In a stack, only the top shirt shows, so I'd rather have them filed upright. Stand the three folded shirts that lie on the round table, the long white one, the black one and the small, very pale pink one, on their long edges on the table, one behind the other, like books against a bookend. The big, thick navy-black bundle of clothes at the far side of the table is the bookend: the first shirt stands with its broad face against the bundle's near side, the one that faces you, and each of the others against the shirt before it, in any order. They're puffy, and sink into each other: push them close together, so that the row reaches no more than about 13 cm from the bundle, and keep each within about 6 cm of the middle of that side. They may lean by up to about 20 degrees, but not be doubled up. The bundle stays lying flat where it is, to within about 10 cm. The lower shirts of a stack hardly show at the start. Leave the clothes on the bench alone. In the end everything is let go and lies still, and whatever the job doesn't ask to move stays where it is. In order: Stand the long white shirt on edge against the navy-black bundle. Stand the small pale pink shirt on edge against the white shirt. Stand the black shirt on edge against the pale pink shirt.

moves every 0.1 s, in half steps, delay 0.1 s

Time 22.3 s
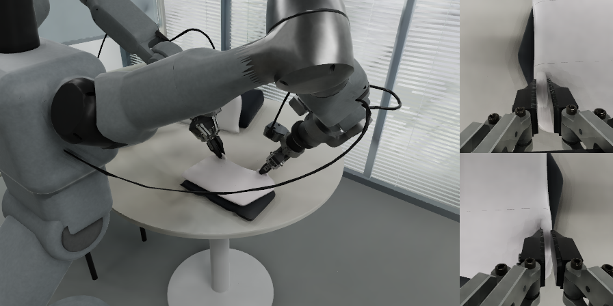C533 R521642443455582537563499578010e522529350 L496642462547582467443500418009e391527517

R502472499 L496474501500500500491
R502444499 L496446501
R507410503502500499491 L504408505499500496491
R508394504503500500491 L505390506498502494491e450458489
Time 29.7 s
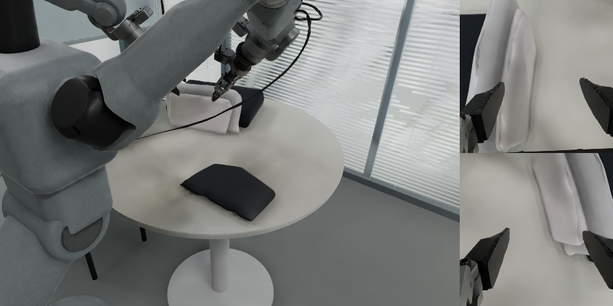C533 R495614499460580544556484581078e516511388 L467614511558581503482516403078e341510506

R524508458494506499500 L520512466
R522508459494506499500 L520510466498502504500
R530510446494508499500 L526514454497500507500
R538514433493512500500 L533516444497502507500e571472488
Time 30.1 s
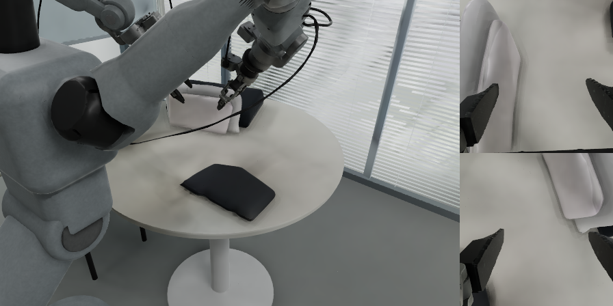C533 R500616489462582543561487579080e516511379 L472616503555583501481513403080e351506505

R523510456496508501500 L520510466e547478486
R521508458497506500500 L519510471499502506500
R529510444494508499500 L528510460497500507500
R536514434493512500500 L536512447497502507500
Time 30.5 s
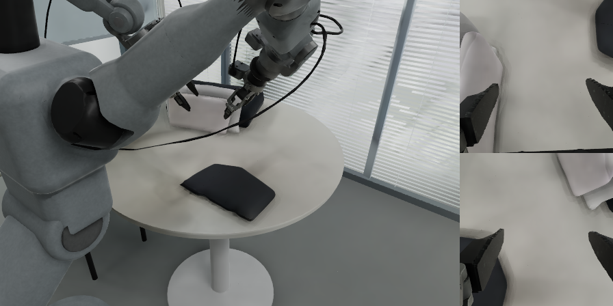C533 R505618478464583542565490575080e516512371 L477619494552586498479510403080e362502503

R522508459496506501500 L521508468
R522508459496506501500 L520510470498502504500
R530510446494508499500 L528512460496502505500
R538516433493512500500 L536514447496502505500e564492483
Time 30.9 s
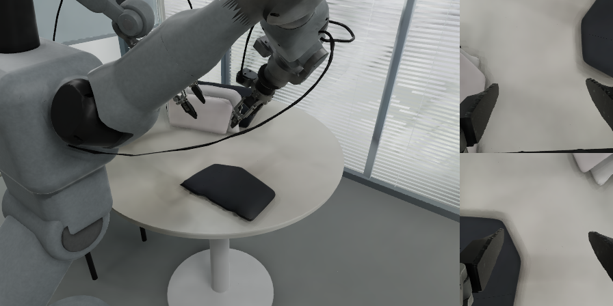C533 R510620468466585541569493572080e516513363 L482621485549587495478507403080e371501502

R522508459496508501500 L522508469e541492485
R522508459496508501500 L520508470500502503500
R529510444494508499500 L528512460497500507500
R534514438493510500500 L532514449497502507500
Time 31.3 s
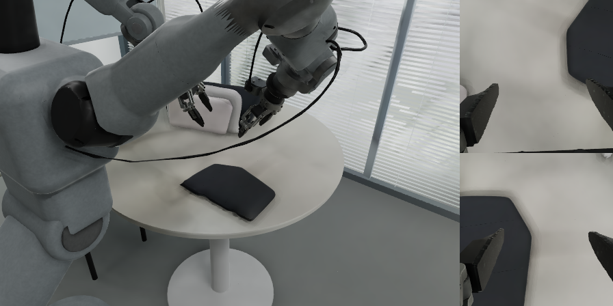C533 R516623458468586539573496568080e515514355 L487623477545589493477504403080e381501500

R522508459496506501500 L525508470e532514506
R520506466497506500500 L518506477500502503500e521518512
R520506466497506500500 L517506475498500504500
R518506467496506501500 L518506474497500502500
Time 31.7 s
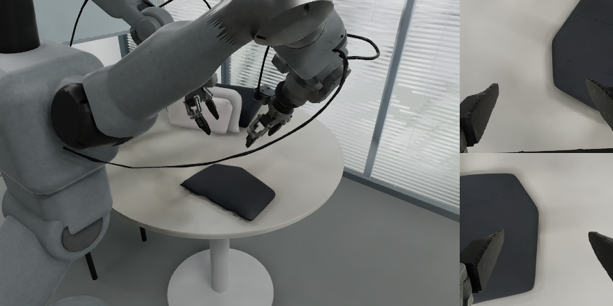C533 R520625450469587538576498565080e513515349 L492625470543590491476502403080e388503500

R516506474 L514506482
R515504479497504500500 L511504487500500503500
R513504483 L509502489e511514512
R511502485 L510502490e506518515
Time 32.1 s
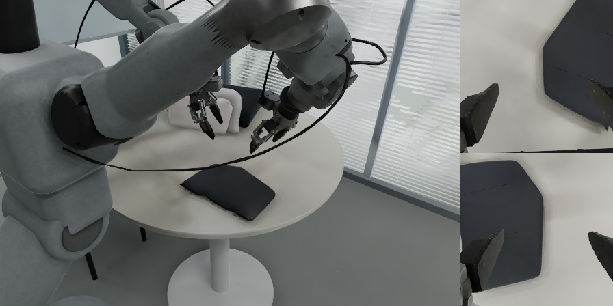C533 R521625446470588537577499564080e512515347 L494626467542590491476501403080e392504499

R511502485499504498500 L509502489
R512502486 L509502491498502501500
R509504486 L507504493
R506502491 L505502496
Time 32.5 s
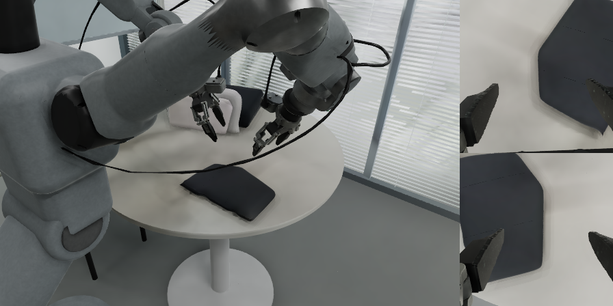C533 R523626444471588537578499563080e512515345 L495626465541591489475500403080e393506501

R502500496
hold
hold
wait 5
R502530499498502501466 L501530502500500500466
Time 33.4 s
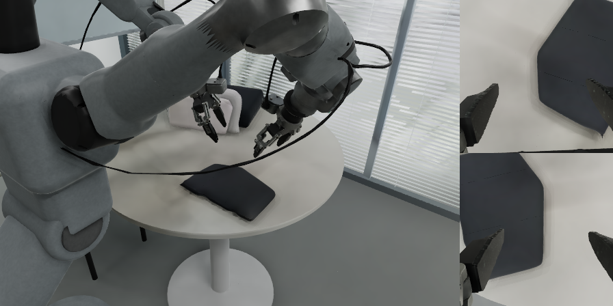C533 R524627443471588537578499562075e512517345 L496627465542590490475500403075e396507501

R503560498498502501466 L501560502500500500466
R500554497498502501476 L496556501500500503475
R502552499500502500493 L494554502500502503493e517548534
R503560500 L501560504e518562541
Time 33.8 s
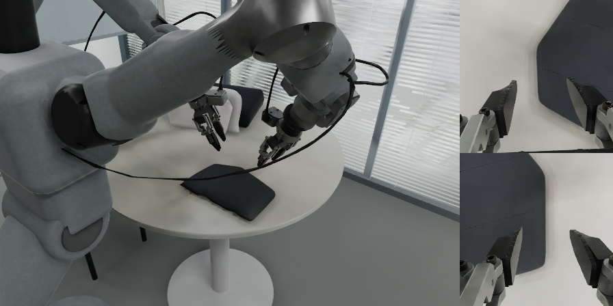C533 R524636443472588538579499562047e515520347 L496636465541591490474501403047e399512503

R498564497 L498564497
R499552498 L499554496
R501538502 L498542501e509548526
R501530502 L497532502e500548530
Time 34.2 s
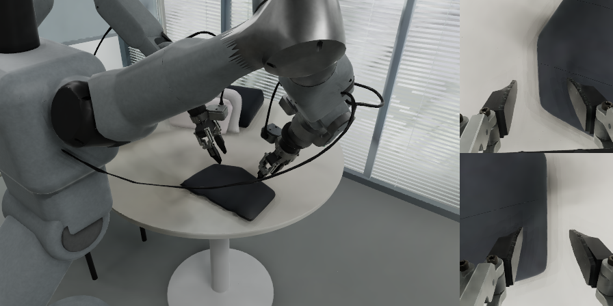C533 R524647442471588537579500561046e519524349 L496647465541591490474501403046e402521509

R502516503500500500460 L500516497497500500460
R503508500500502500460 L498510497498500501460
R506506498500502500465 L495508504501500502465
R505504496500502500485 L495506504501500502484
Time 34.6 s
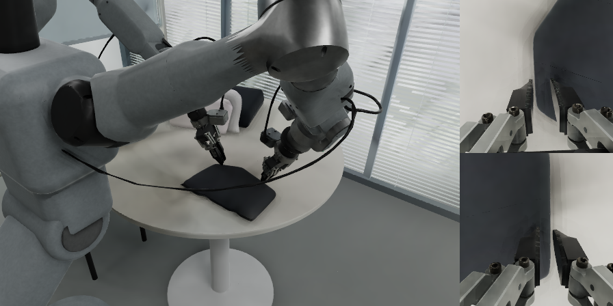C533 R523649443471588538579500561009e520525350 L497648465541590489474500403009e402525512

R505504496499500498491 L494504502501500502491
R505504496499500498492 L494504502501500502491
R503502498499500498492 L495504504501500502491
R503474498504500502492 L496474501497500492491
R502444499509500509492 L497444500495502484491
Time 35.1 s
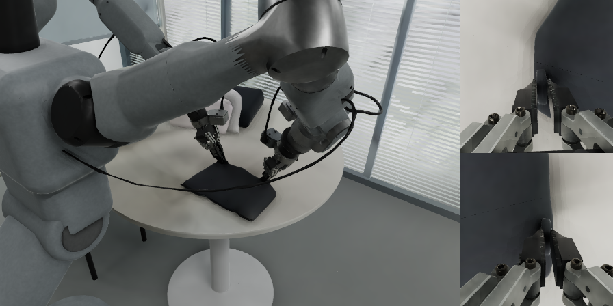C533 R523647443470587538579500562009e519525348 L496647464543590488474499403009e399525513

R504418505517496513492 L500414503493508473491
R507408507519492513492 L506400501491512467491e399496534
R510414510519486513492 L506408505489516468491e403510533
R511426512518482514492 L507420503490522470491
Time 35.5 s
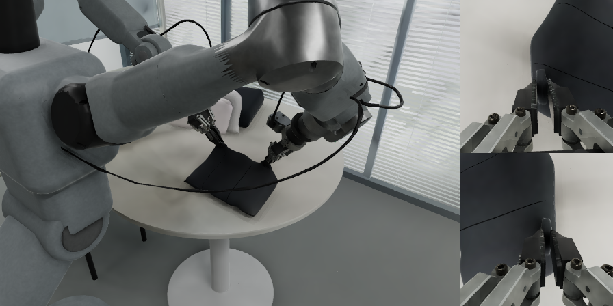C533 R524631443459579545575501566009e517526343 L496631465557579478466499406009e384524517

R511436515514480512492 L507432507491528477491
R511442515511478509492 L509436509491532481492
R508462514508486504492 L511458512496518488492
R505484511504496499492 L511478512498502494492
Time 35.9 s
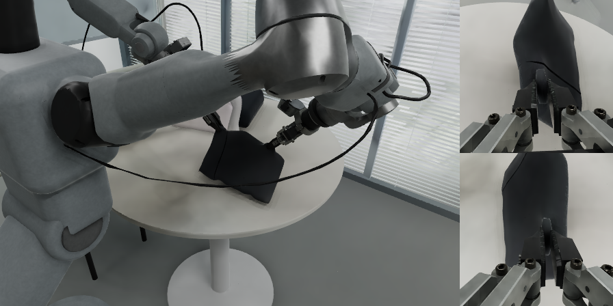C533 R526621444448573544566500575009e519528344 L496621466561570464449500414009e374526520

R496494505 L504490499
R496494505 L504490499
R496492505 L504492499
R496492505 L504492499
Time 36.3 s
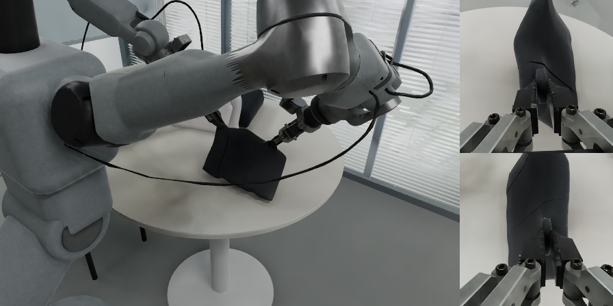C533 R526621444449573545566500575009e520528345 L496621466561570464449500414009e373526521

R497494502 L504492499
R497494502 L504494499
R497496502 L503494498
L502496499
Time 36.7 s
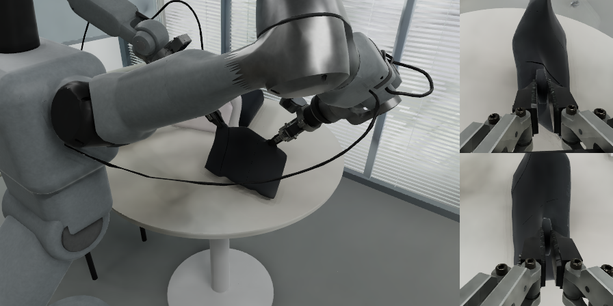C533 R526621445449573545565500576009e519528344 L497620466562570463449500414009e373526521

hold
hold
hold
hold
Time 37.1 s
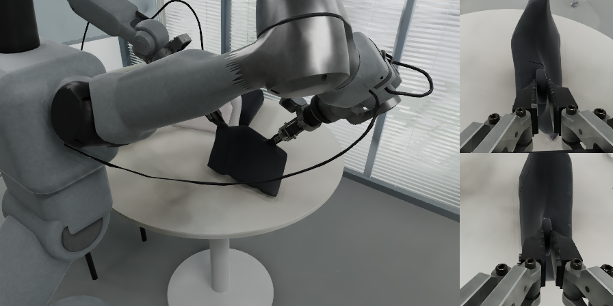C533 R525620445448573545565500576009e519528344 L497620466562569463449500414009e373526521

hold
hold
hold
hold
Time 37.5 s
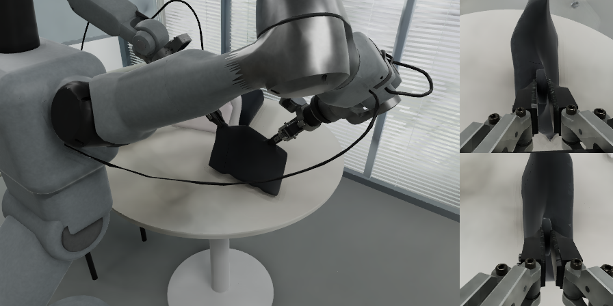C533 R525620445448573545565500576009e519528344 L497620466562569463449500414009e373526521

hold
hold
hold
R483498525500494500492 L481496521
R466494549503490500492 L462492543502498499492
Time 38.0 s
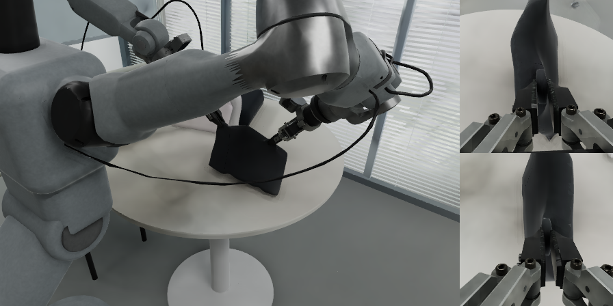C533 R524620446447573544564500577009e520527347 L496619467562569463449500414009e370526521

R461492563504488499492 L454494556
R461494558502488499492 L450496551502498499492
R462494557502488499492 L454496548502496499492
R463494559502488499492 L455496547
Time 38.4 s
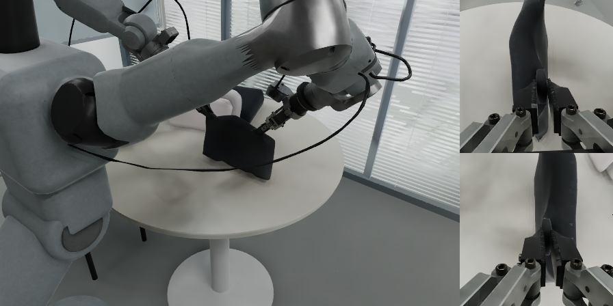C533 R515618460444572541556498583009e522524359 L485617480564569466451502413009e356527520

R463496561502488499492 L452496547502498499492
R466496559503488498492 L455496550
R465496557503488498492 L455496547502496499492
R465496560502488499492 L455498550
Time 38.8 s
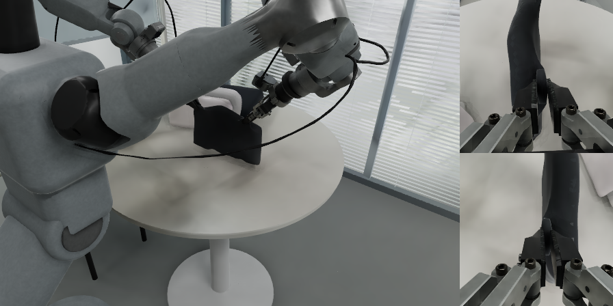C533 R508617470441572537550496587009e523522370 L478616488565568467452504412009e345528519

R465496560502490499492 L454498546502498499492
R465498560503490498492 L456500549502496499492
R464500563503488498492 L457500553
R465500560502488499492 L458500551503496500492
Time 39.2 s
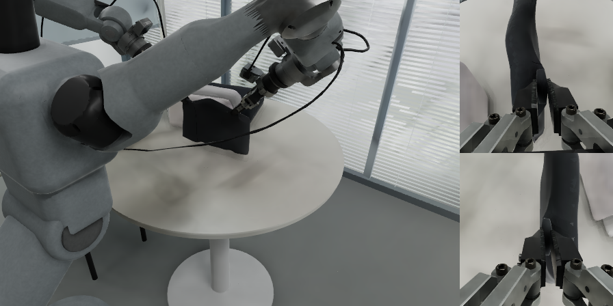C533 R500617482439572533542494590009e523521382 L468616498566568469453505412009e334531516

R465500560500488497492 L459498552
R465500560502488496492 L456500552503496500492
R463498561503488498492 L458502555
R469502562503490498492 L463504554503496500492
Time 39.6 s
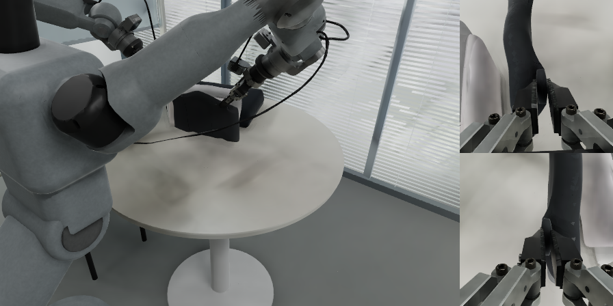C533 R491617495437572528534493594009e521521398 L459616509567569472455507411009e324534513

R472506567503490498492 L465506557
R476506562502492499492 L470506554503496500492
R493514559 L490514554
R511522559 L507522554
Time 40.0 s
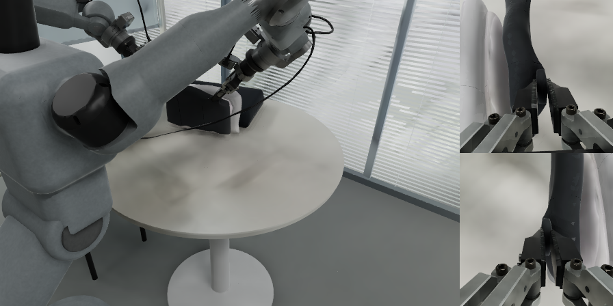C533 R488618505436572526529492595009e519524408 L455617518567569474457509410009e322536512

R512530543 L509532540
R507532527 L508534524498496501492
R504518512502502499514 L504522509498496501514e506512508
R501504509502502499510 L502508503500498500510e500510503
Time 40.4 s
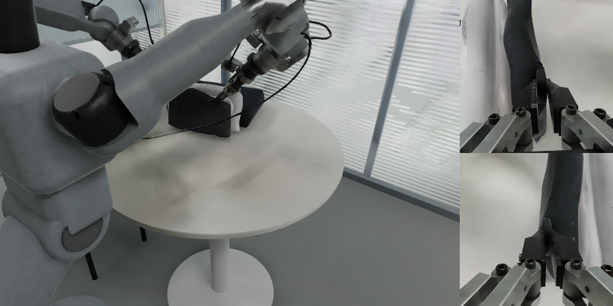C533 R489622511436572527530491595014e519528414 L457621524568569475458508410014e325537514

R499502498499500498508 L500502493500500500507
R500500493 L494502492
R500488490 L492490489
R502476489 L492478489
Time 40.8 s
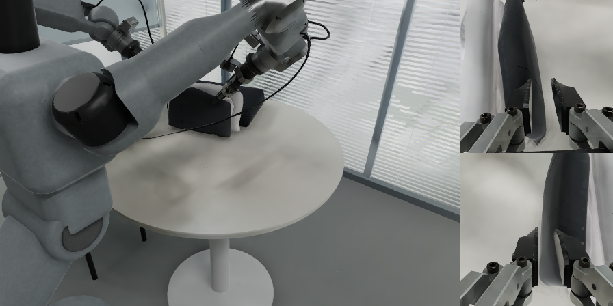C533 R488622510436572526529492595018e518527413 L456620523568569475458509410018e323537514

R503448480 L489452478
R497426472 L489430471
R491416457502502499528 L484418455500500500528
R485418442502500499528 L479420441500500500528
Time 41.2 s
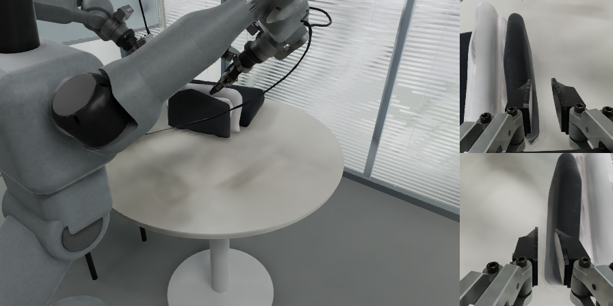C533 R486608505436572526529491595026e517520406 L454608517568569475459508409026e318537510

R486428451499500498520 L482426449500502500520
R493434470499502498505 L490432465500502500505
R501464487 L496464488
R505490496 L498490497
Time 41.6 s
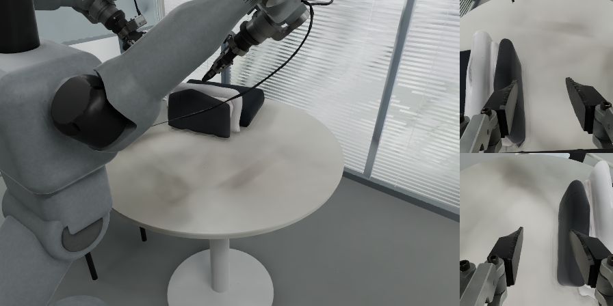C533 R484596498436572527529491595046e516513397 L452595510568569475458508410045e312537506

R503504498 L497506500
R507502500 L497506500
R508502501 L497506500
R508502501 L497506500
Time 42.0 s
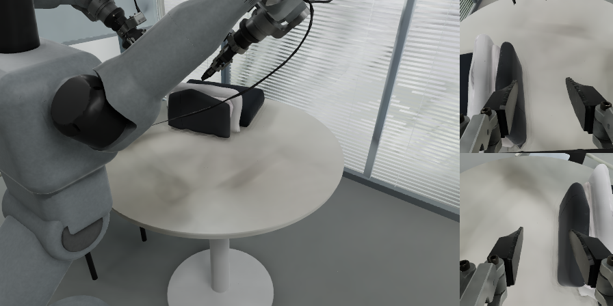C533 R483596497436572526529492595046e516513396 L452595510568569475458508410045e312537506

R506502501 L497506500
R506500501 L497504500
R503500500
hold
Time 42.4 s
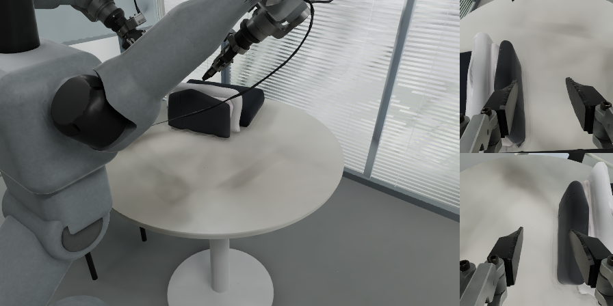C533 R484596498436572526530492595046e516513396 L451595510568569475458508410045e312537506

hold
hold
hold
hold
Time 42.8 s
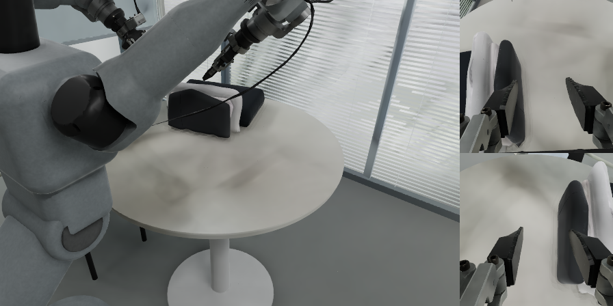C533 R484596498436572526530491595046e516513396 L451595510568569475458508410045e312537506

hold
hold
hold
hold
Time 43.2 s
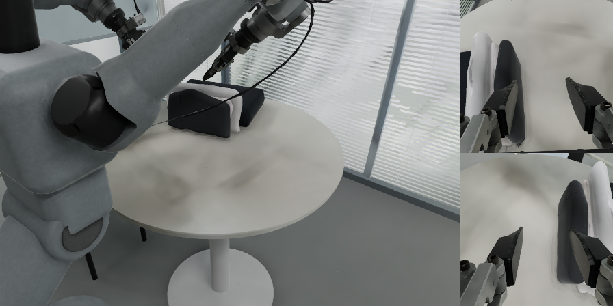C533 R484596498436572527530491595046e516513396 L451595510568569475458508410045e312537506

hold
hold
hold
hold
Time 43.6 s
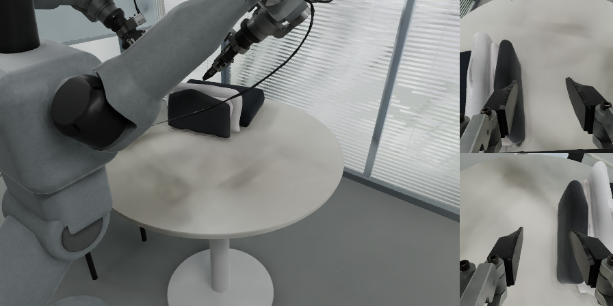C533 R484596498436572527530491595046e516513396 L451595510568569475458508410045e312537506

done
